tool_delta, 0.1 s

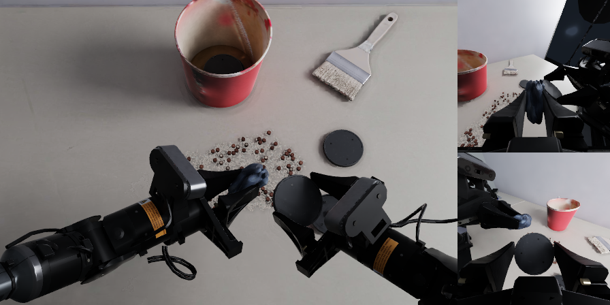R 95 657 213, -69 38 61, 69 8 72, 74. L 16 638 228, 82 28 50, 56 -25 -79, 26. Camera 850, -1 92 40, 100 1 0

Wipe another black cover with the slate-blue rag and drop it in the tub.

R494500508502496473459 L505500498503503560474
